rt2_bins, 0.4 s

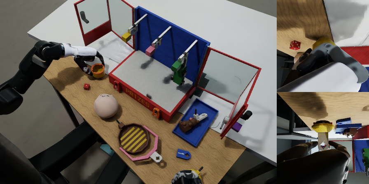R 397 -353 78, 87 -4 -49, 5 100 1, 25, tips -22 106 164, -24 151 181, -27 98 112, -47 103 114, -63 103 107. L 489 207 38, -4 -76 -65, 100 -6 0, 55, tips 48 99 159, 49 176 163, 42 111 102, 62 113 95, 78 117 89. Camera 156 -340 821, 40 37 -84, 68 -74 0

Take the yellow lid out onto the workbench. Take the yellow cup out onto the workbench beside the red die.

0 128 128 117 128 127 128 255 128 128 128 128 128 128 128 128 128 128 128 128 128 128 128 128 128 124 128 128 128 216 128 128 128 128 128 128 128 128 128 128 128 128 128 128 128
